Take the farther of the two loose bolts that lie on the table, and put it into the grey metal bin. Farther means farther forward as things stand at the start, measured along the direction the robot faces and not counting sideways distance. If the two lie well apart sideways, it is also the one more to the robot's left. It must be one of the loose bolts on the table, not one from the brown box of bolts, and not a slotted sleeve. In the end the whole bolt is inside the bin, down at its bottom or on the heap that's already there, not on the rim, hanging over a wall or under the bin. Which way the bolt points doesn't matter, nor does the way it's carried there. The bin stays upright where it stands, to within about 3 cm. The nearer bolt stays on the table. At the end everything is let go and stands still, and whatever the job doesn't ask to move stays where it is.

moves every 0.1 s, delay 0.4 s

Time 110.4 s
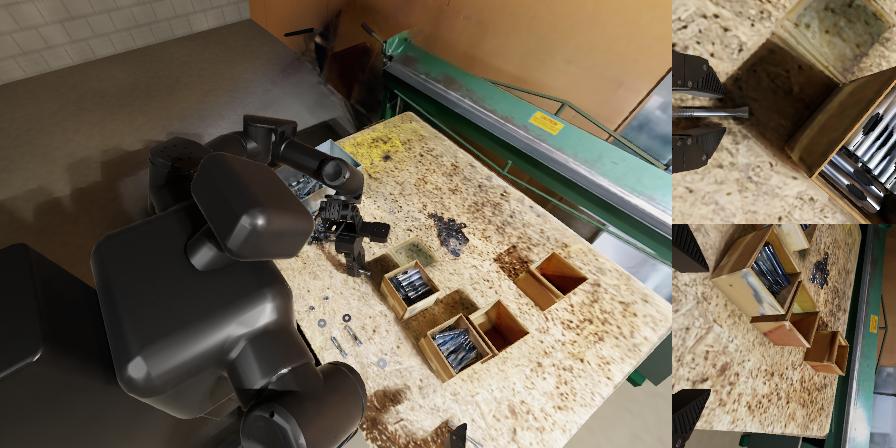C553 R577683255541557571586500450108e464659211 L517711360522597493466501406033e445636416

L500501502501500500489
L500501502501500500489
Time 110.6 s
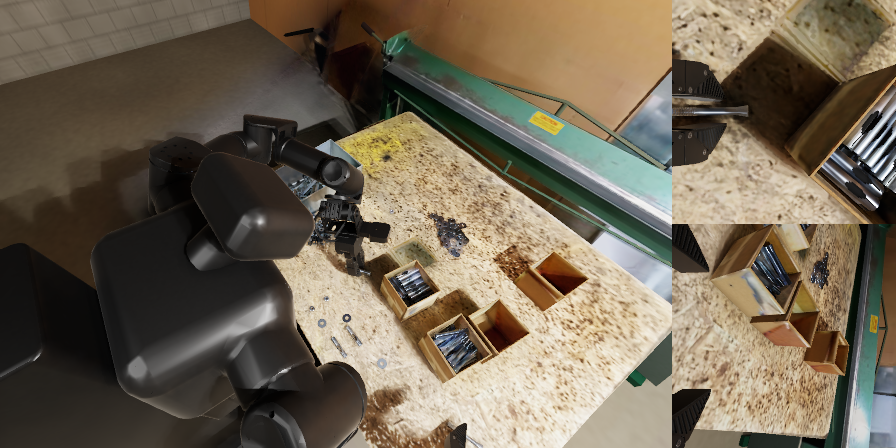C553 R577683255541557571586500450108e464659211 L517711359522597493466501406018e445636416

hold
hold
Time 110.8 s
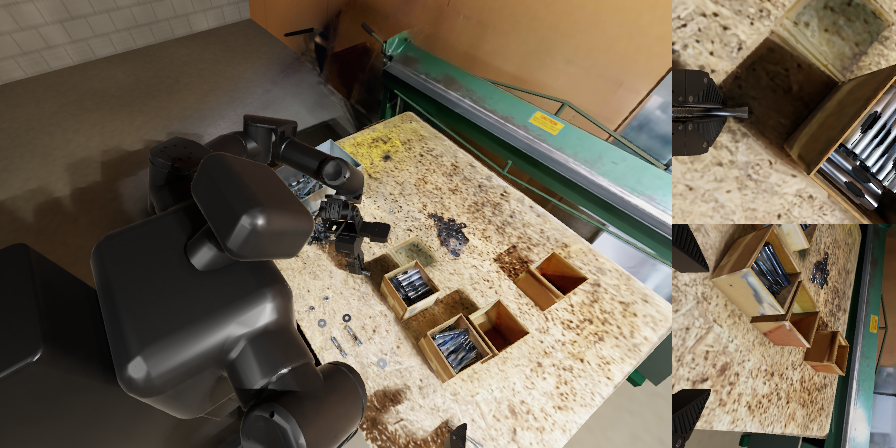C553 R577683255541557571586500450108e464659211 L517711359522597493466500406012e446636416

hold
L498491501
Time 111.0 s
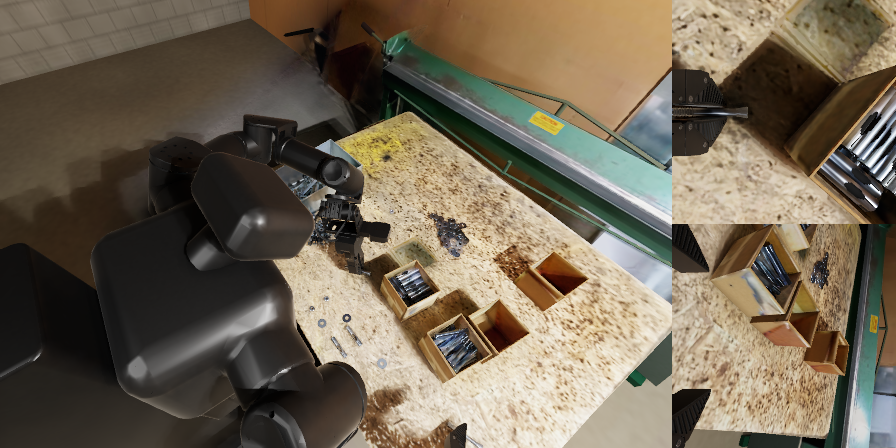C553 R577683255541557571586500450108e464659211 L518711359522597493466501406012e446636416

L496481502
L494462506500497499490
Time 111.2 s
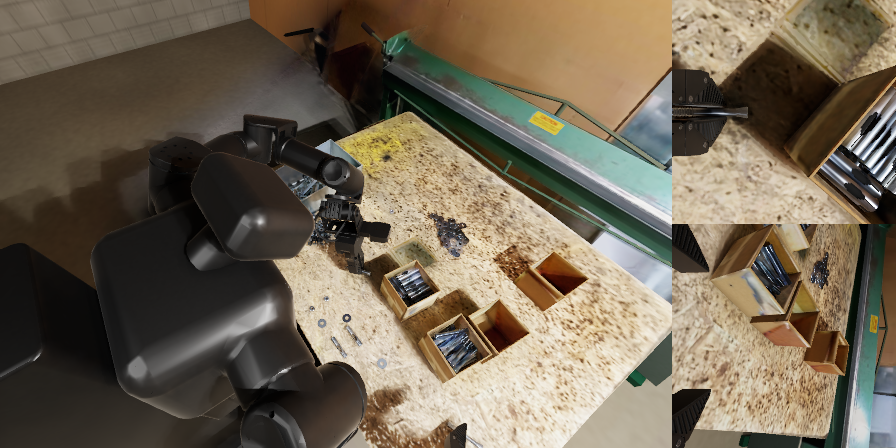C553 R577683255541557571586500450108e464659211 L518711360522597493466501406012e446635416

L492449509500494499490
L494437514501490498490
L494432517501486498490
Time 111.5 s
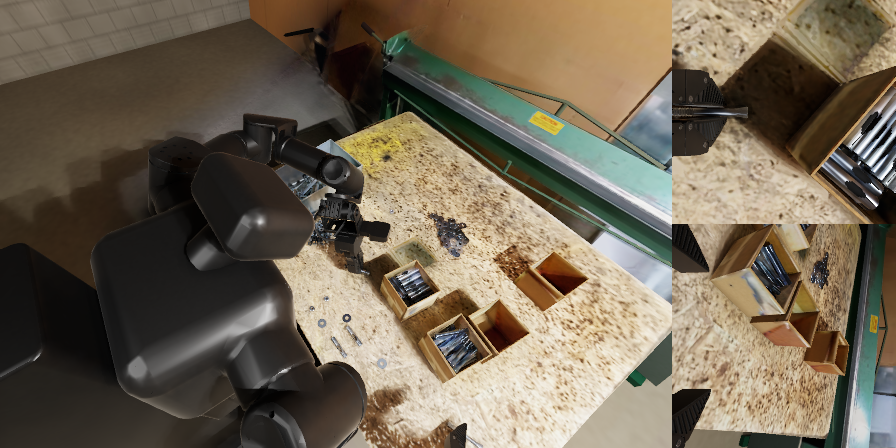C553 R577683255541557571586500450108e464659211 L517709360521598493466501406012e445634416

L488436527501484498490
L481442534501485499490
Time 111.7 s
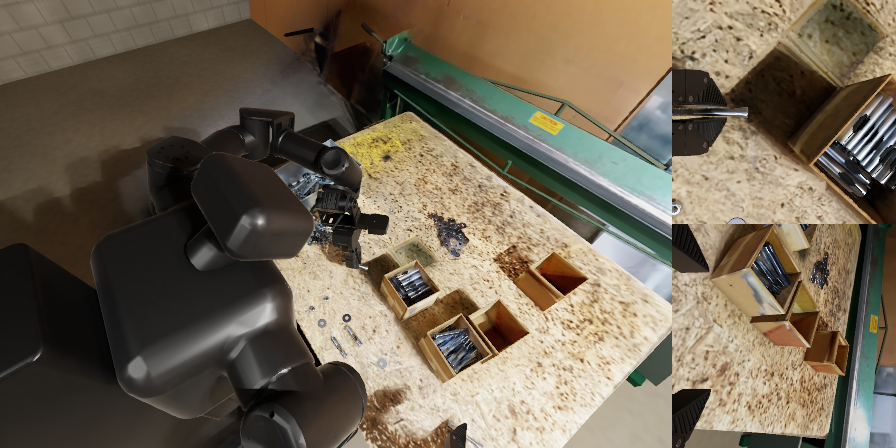C553 R577683255541557571586500450108e464659211 L515701361521598493469500405012e444630418

L472456544501484499490e446465508
L467467551501484499490e436472503
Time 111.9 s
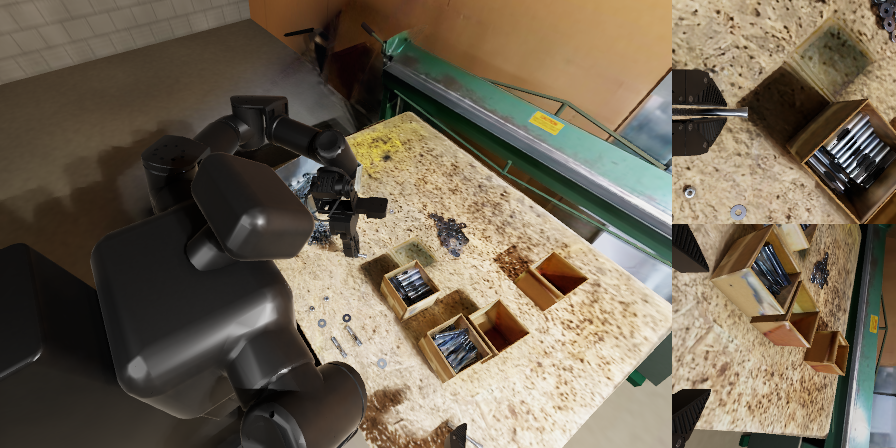C553 R577683255541557571586500450108e464659211 L513688363521598495477500403012e440622421

L460481555500484499490
L459490556500484499490
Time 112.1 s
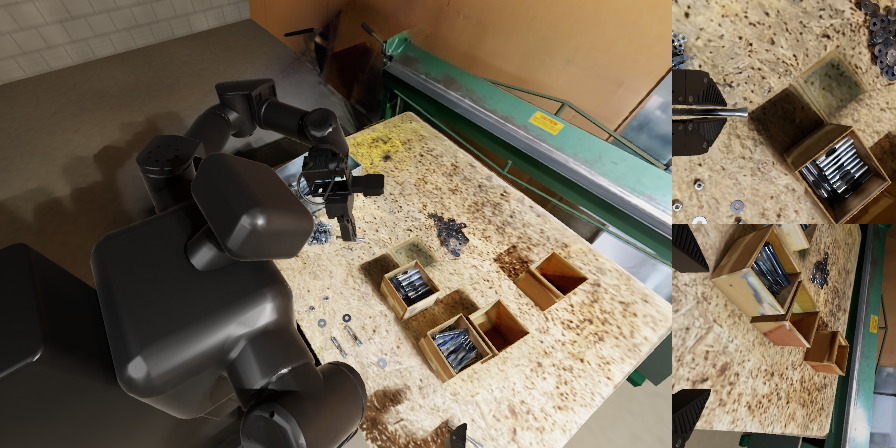C553 R577683255541557571586500450108e464659211 L509675369522598498489500401012e434615424

L457496555500484500490
L458497556500484500490
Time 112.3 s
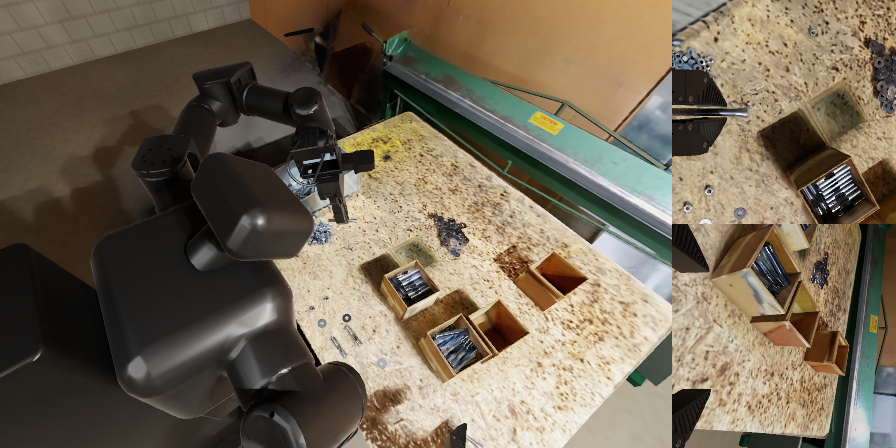C553 R577683255541557571586500450108e464659211 L503667378522597500500501400012e423609425

L459502557500484499490
L460505557500484499490
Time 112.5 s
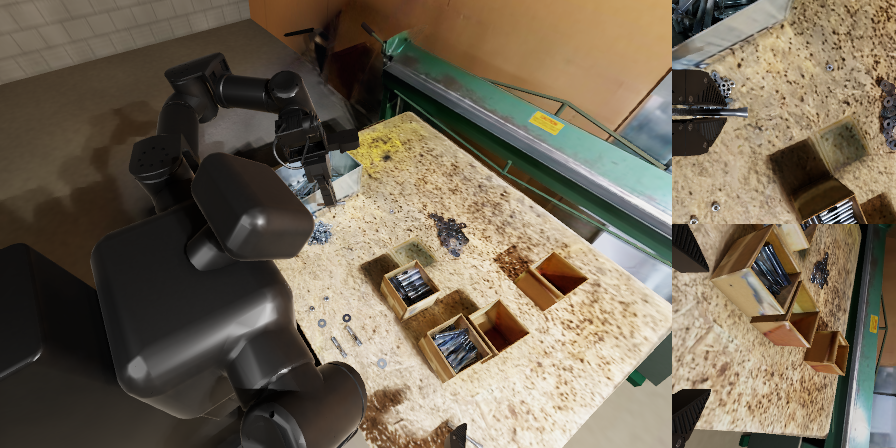C553 R577683255541557571586500450108e464659211 L497664387523597503509501400012e412606425

L469520548500484500490
L479535542500485500490
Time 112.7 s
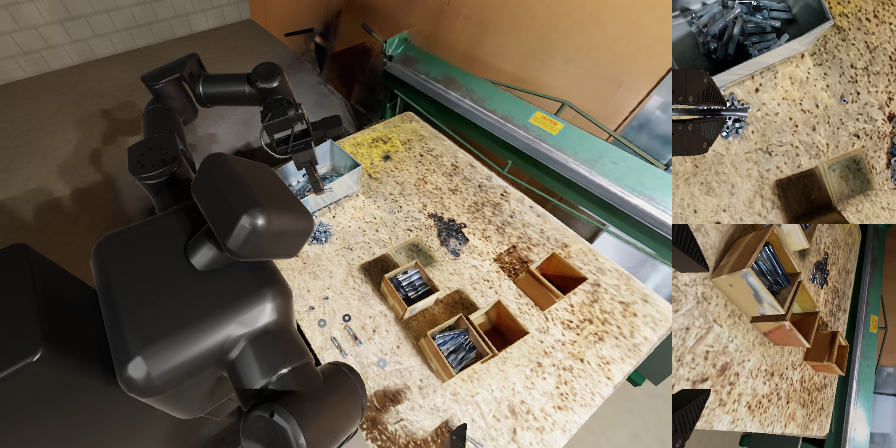C553 R577683255541557571586500450108e464659211 L486664401522597506522501403012e397607421

L491547524499490500490
L500550514499493500490
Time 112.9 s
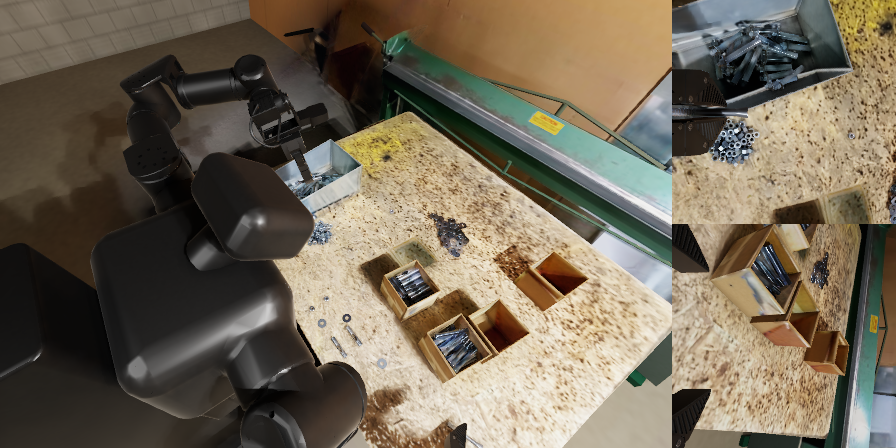C553 R577683255541557571586500450108e464659211 L480664410522597508531501405012e389607418

L506550504498497501490
L507548502
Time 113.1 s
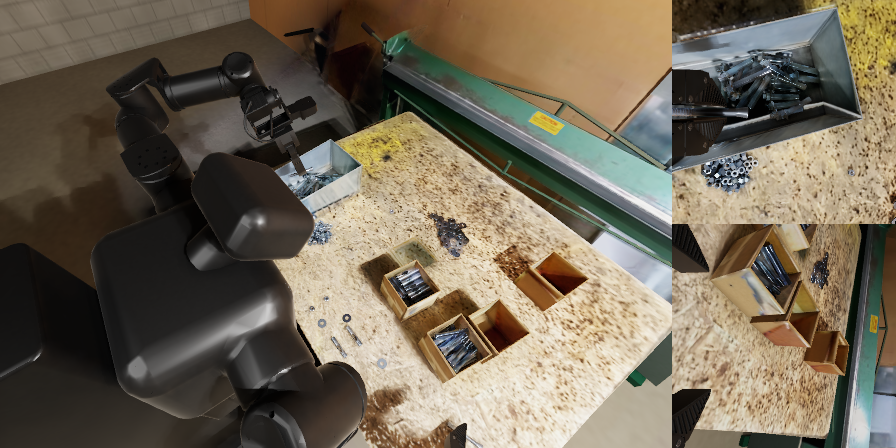C553 R577683255541557571586500450108e464659211 L472669423521597512543501410012e382608414

L507542501
L505536501
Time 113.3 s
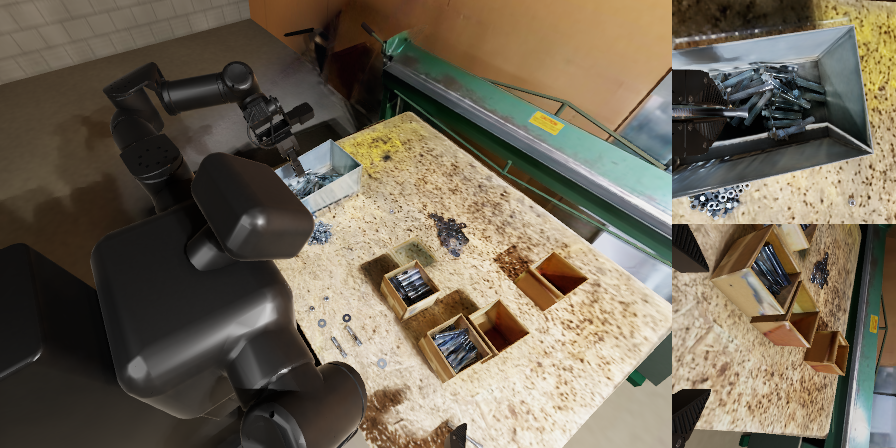C553 R577683255541557571586500450108e464659211 L471676428521597513549501413012e380609412

L504527501
L503521500
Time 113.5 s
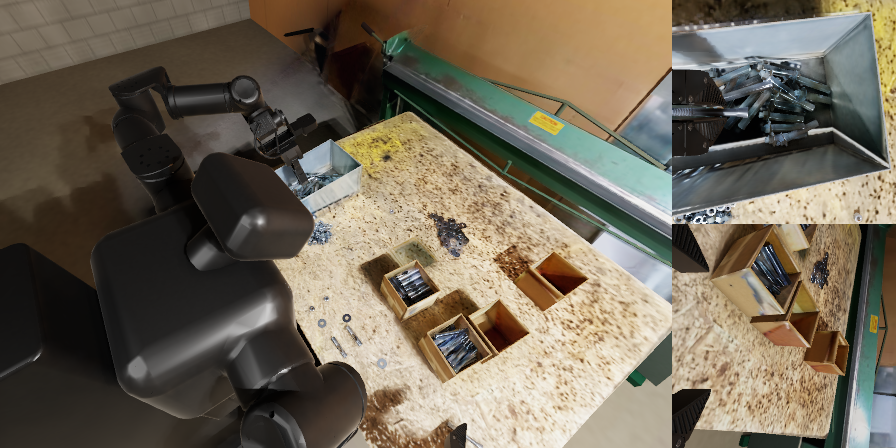C553 R577683255541557571586500450108e464659211 L473689430520597513551501414012e381610413

L502513500
L501507499
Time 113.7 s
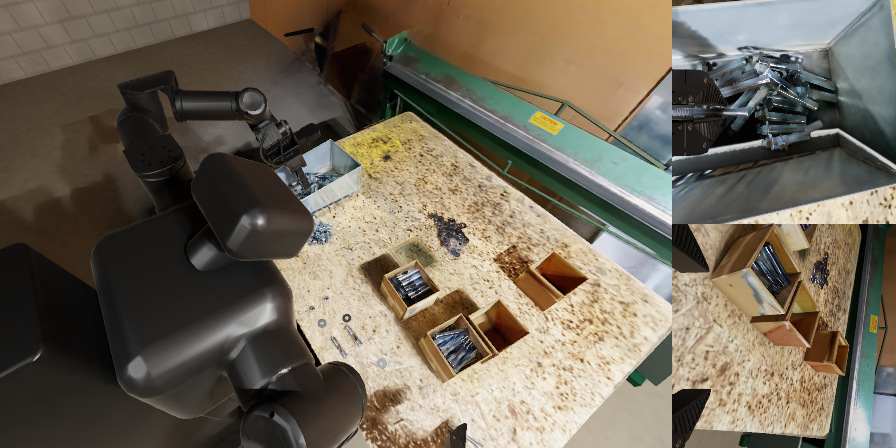C553 R577683255541557571586500450108e464659211 L474697431520597513551501414012e383611415

L501503500
hold
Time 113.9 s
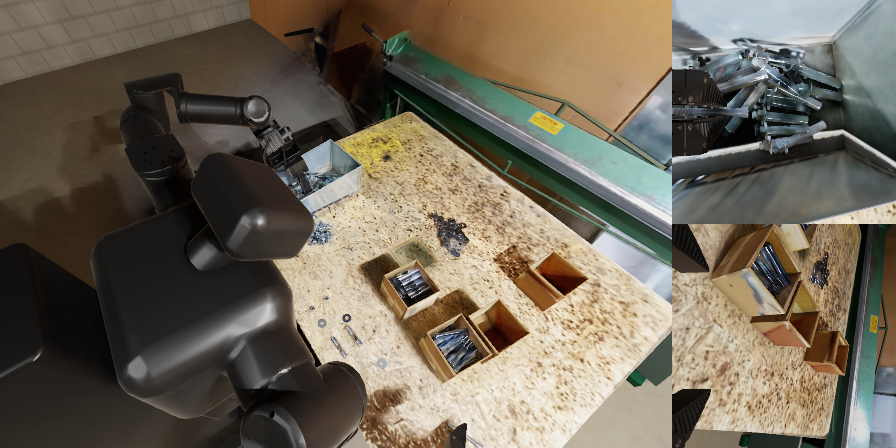C553 R577683255541557571586500450108e464659211 L475702431520597512551501414012e385611416

hold
hold
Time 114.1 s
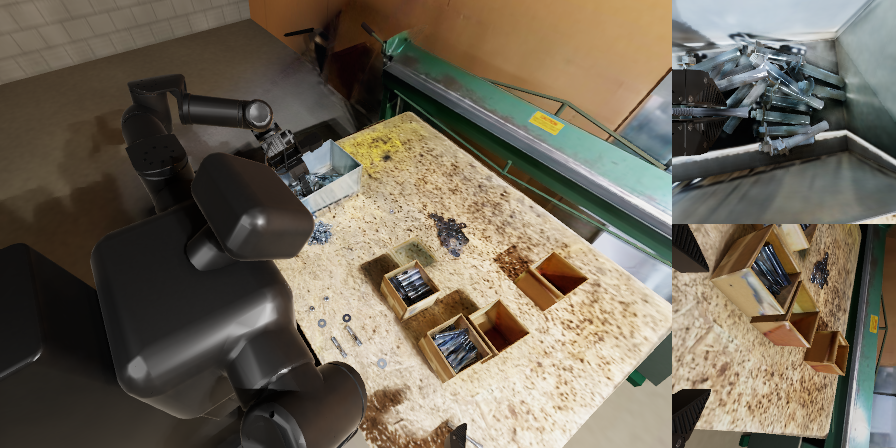C553 R577683255541557571586500450108e464659211 L475704431519597512551501414012e386612416

hold
hold
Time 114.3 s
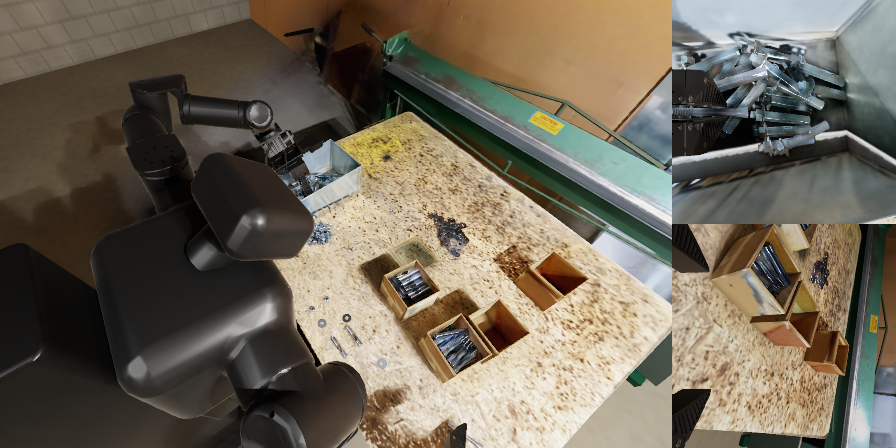C553 R577683255541557571586500450108e464659211 L475704431519597512551501414012e386612416

hold
L500499500500500500521
L500499500500500500521
L500500500500500500518
L500500500500500500508
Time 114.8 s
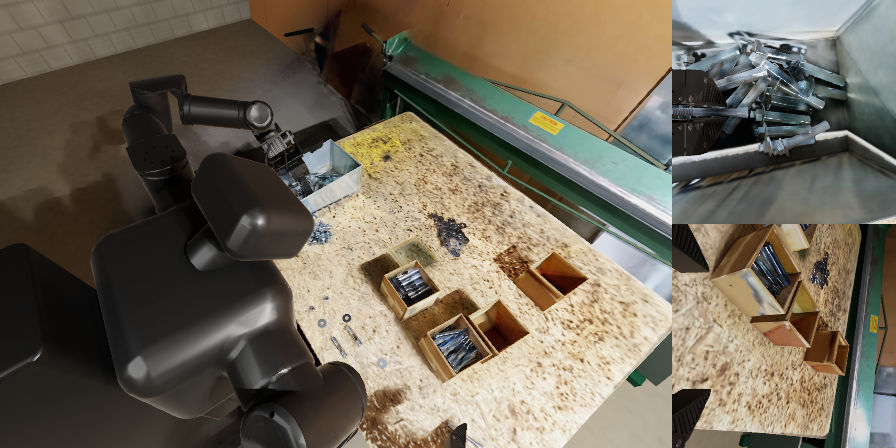C553 R577683255541557571586500450108e464659211 L475704431519597512551500414012e386612416

hold
hold
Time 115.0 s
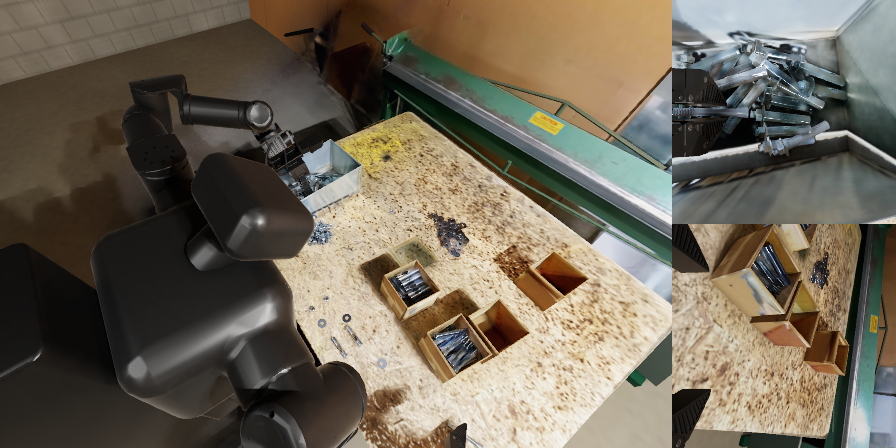C553 R577683255541557571586500450108e464659211 L475704431519597512551500414018e386612416

hold
hold
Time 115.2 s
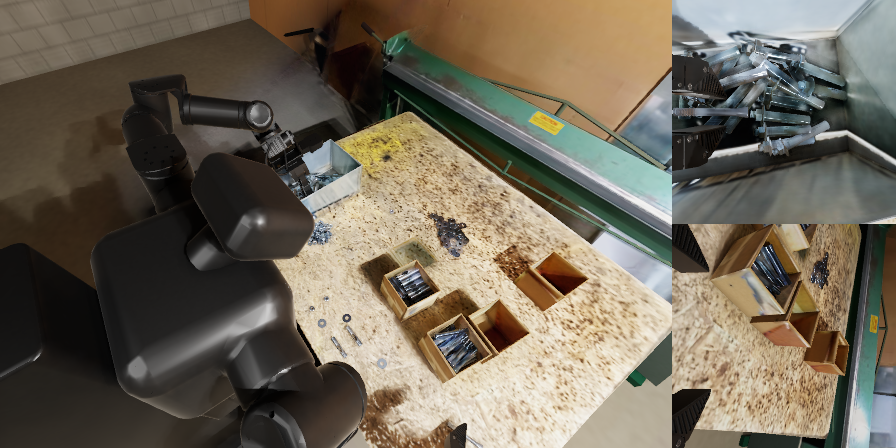C553 R577683255541557571586500450108e464659211 L475704431519597512551500414030e386612416

L499493499
L497486498
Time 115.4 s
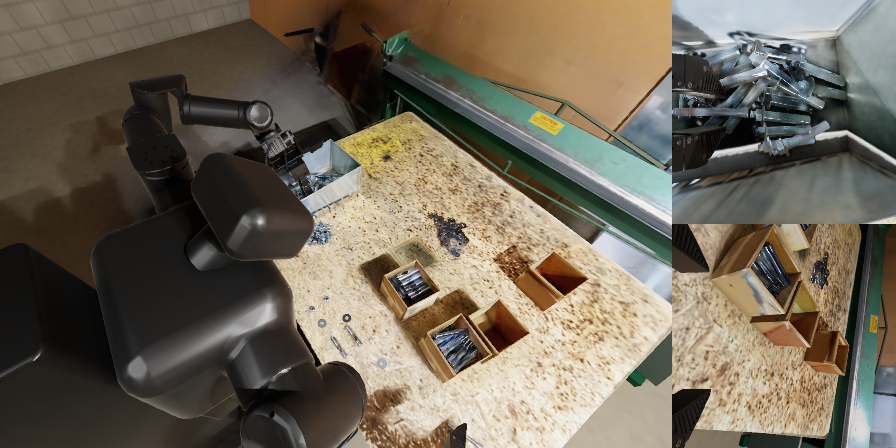C553 R577683255541557571586500450108e464659211 L475704431519597512551500414031e386612416

L495471498
L493460497
L493450497501501499528
L492445496501501499528
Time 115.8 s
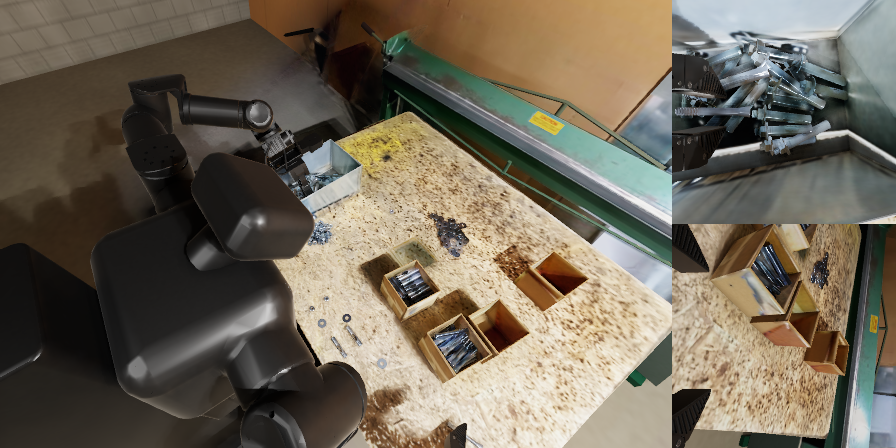C553 R577683255541557571586500450108e464659211 L475703431519598511551500414031e385612416

L493448497502500498540
L493452498502500498540
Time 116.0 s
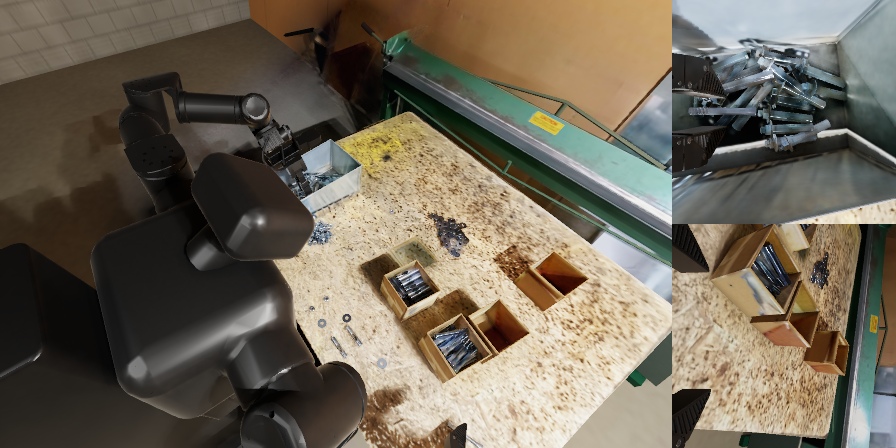C553 R577683255541557571586500450108e464659211 L473697430518598511551500414031e384611415

L494464498501500499540
L496473500501500499533
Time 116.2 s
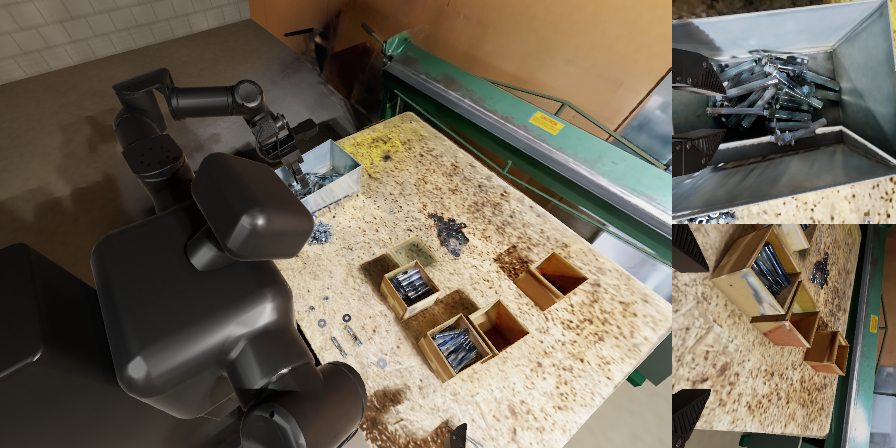C553 R577683255541557571586500450108e464659211 L471687428518598511551500414044e381610413

L498486501501500500520
L500495502501500500510
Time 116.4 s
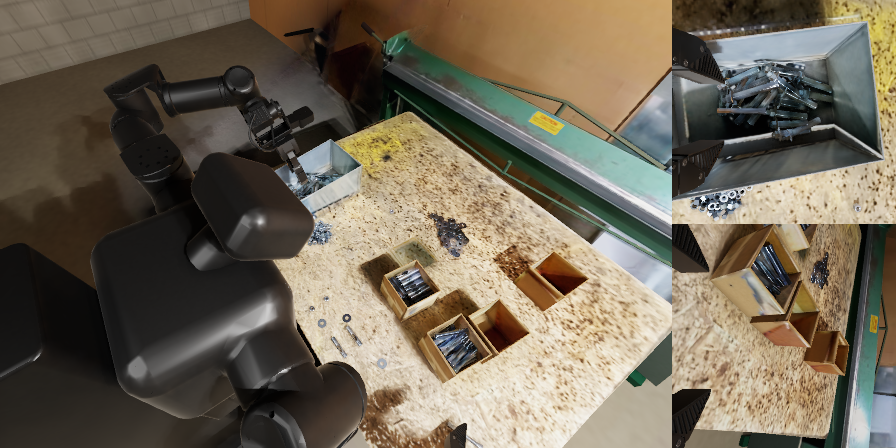C553 R577683255541557571586500450108e464659211 L470679428519598511551500414061e380609412

hold
hold
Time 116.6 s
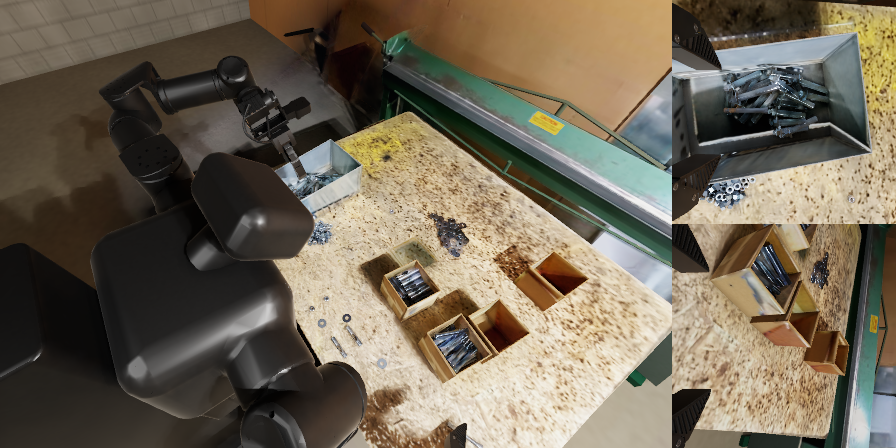C553 R577683255541557571586500450108e464659211 L469670426520597512551500414092e379609412

hold
hold
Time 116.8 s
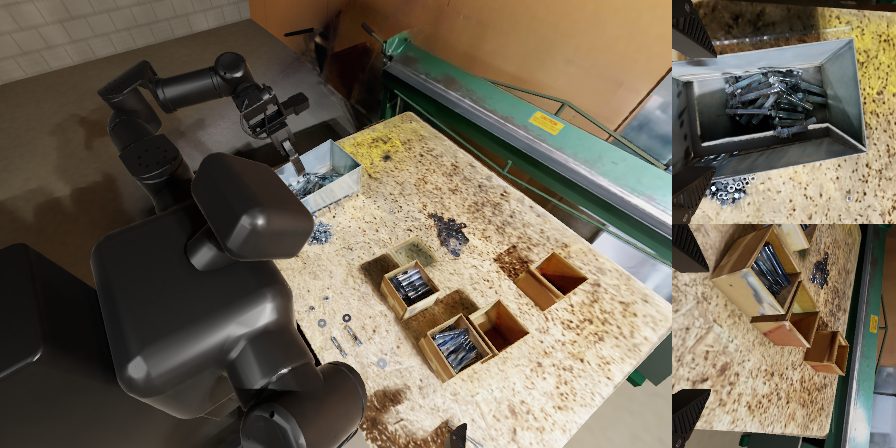C553 R577683255541557571586500450108e464659211 L468668427520597512551501414106e378609412

hold
hold
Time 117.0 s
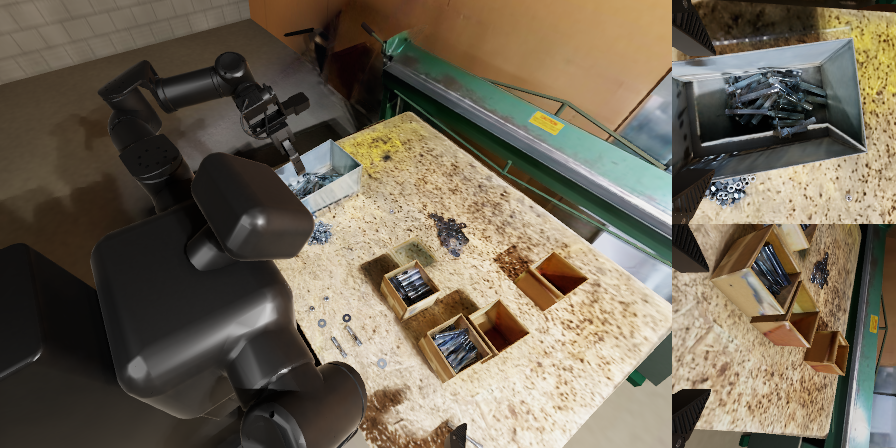C553 R577683255541557571586500450108e464659211 L468668427520597512551501414108e379608412

hold
hold
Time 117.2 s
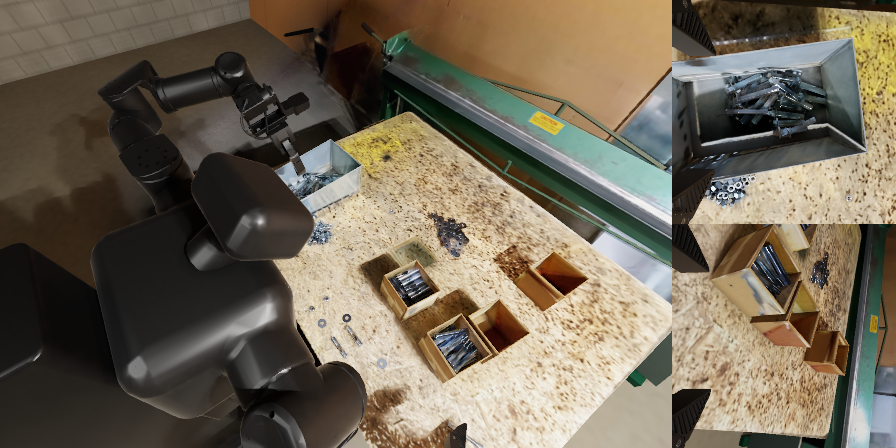C553 R577683255541557571586500450108e464659211 L468668427520597512551501414108e379608412

hold
hold
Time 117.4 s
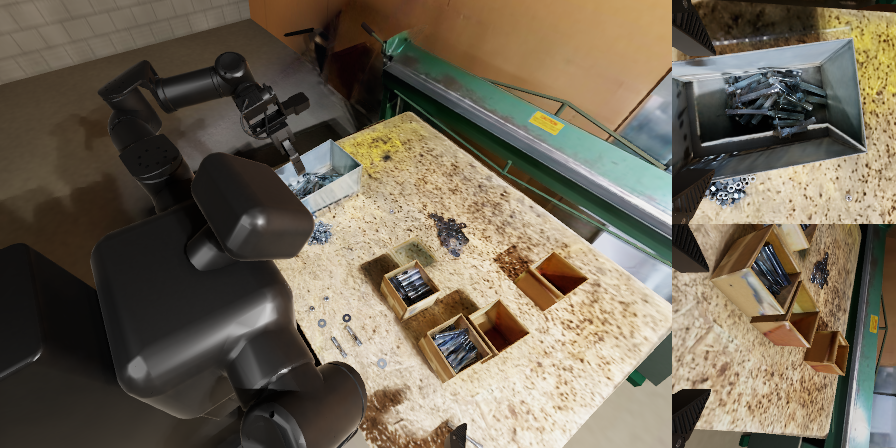C553 R577683255541557571586500450108e464659211 L468668427520597512551501414108e379608412

hold
hold
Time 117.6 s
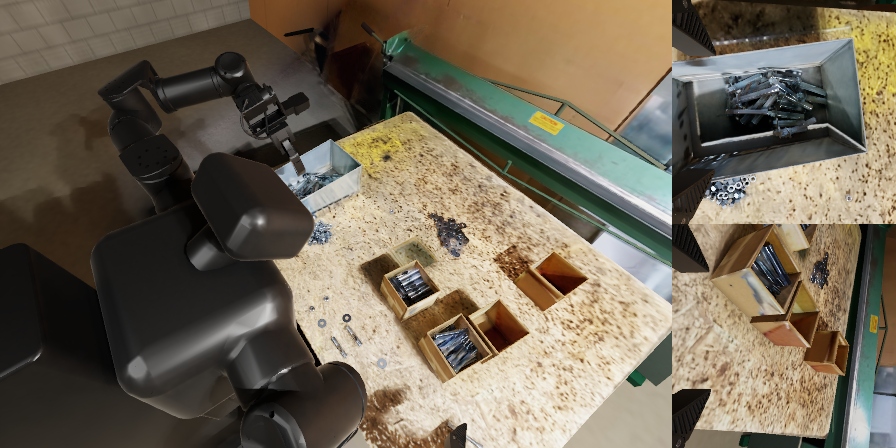C553 R577683255541557571586500450108e464659211 L468668427520597512551501414108e379608412

hold
hold
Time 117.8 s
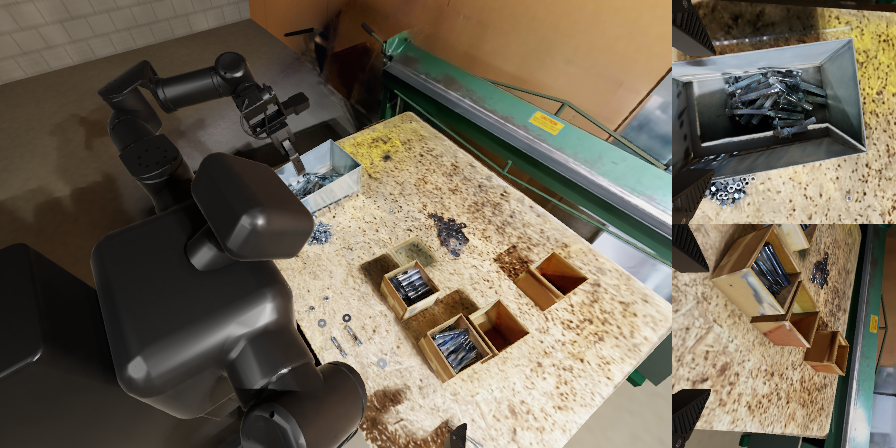C553 R577683255541557571586500450108e464659211 L468668427520597512551501414108e379608412

done
